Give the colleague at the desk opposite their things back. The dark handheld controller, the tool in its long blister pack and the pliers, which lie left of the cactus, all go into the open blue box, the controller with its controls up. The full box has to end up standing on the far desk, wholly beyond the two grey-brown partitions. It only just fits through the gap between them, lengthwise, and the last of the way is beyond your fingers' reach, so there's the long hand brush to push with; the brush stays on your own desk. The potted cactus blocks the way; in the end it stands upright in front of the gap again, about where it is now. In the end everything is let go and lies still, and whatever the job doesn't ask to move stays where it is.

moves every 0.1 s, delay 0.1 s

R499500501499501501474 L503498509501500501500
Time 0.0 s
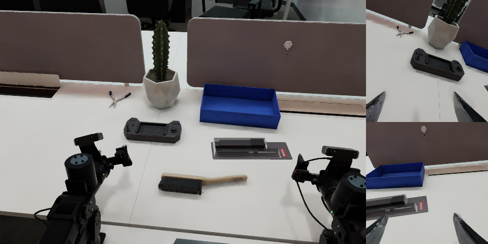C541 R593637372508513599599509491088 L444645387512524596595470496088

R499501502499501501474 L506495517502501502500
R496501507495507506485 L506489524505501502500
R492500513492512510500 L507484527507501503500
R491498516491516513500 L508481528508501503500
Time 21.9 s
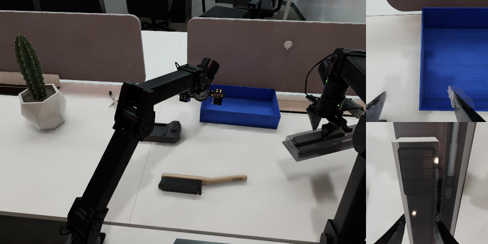C541 R604637393508600500523499403039 L517651456508578562599503484086

hold
hold
hold
hold
L500503503500501500460
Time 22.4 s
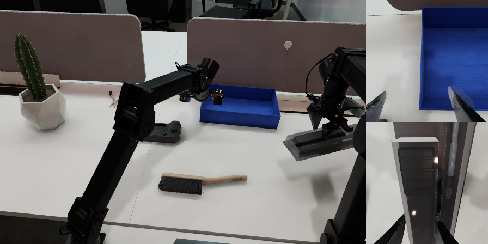C541 R604637393508600501523499403039 L517651456508578562599503484086

L501507506500500500460
L502513511500500500462
L502516513500500500482
L501515512500500500493
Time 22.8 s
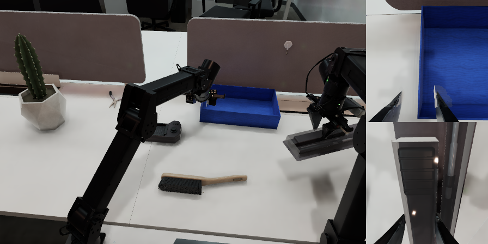C541 R604637393508600501523499403039 L517654459507578562599503485040

L502511511
L502507509
L502507507
L501507506
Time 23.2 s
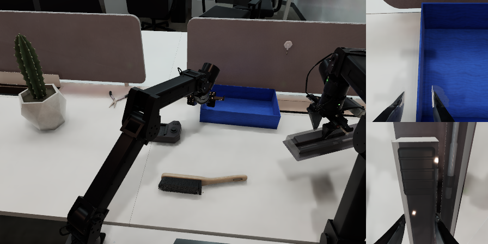C541 R604637393508600501523499403039 L518658462506578563599504485036

L501507505
L501506505
L502506505
L501504504
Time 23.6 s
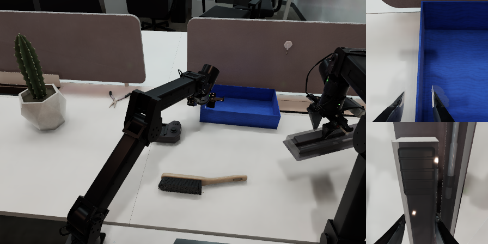C541 R604637393508600501523499403039 L518661464506578563599504485036

L501503501
hold
hold
hold
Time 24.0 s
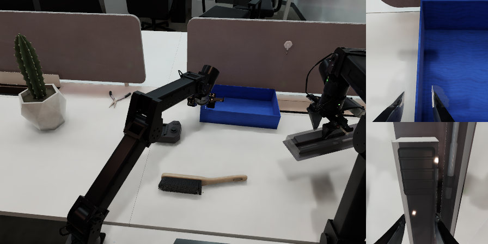C541 R604637393508600501523499403039 L518662465506578563599504485036

L501500500499500499463
L500500500499500499463
L500500500500500500477
hold
